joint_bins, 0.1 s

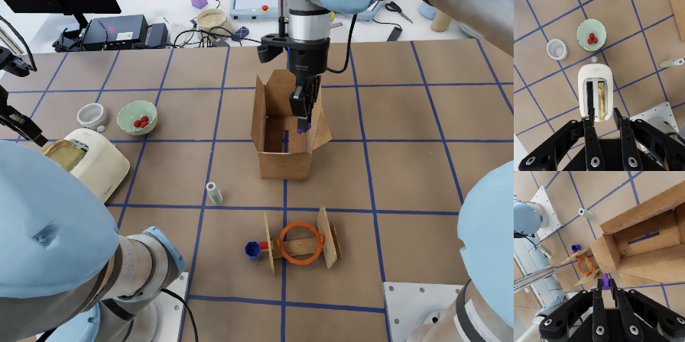R joints 110 -75 81 -76 -82 -50, 414 -43 267, -39 0 -92, 86 -35 -37, 21. L joints -43 -75 -111 -83 90 72, 358 567 286, 0 1 -100, -41 -91 -1, 41. Camera 1 -2 775, 49 10 -87, 6 -100 -8

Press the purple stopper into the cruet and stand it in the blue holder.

131 129 126 129 127 134 0 128 128 128 128 128 128 119
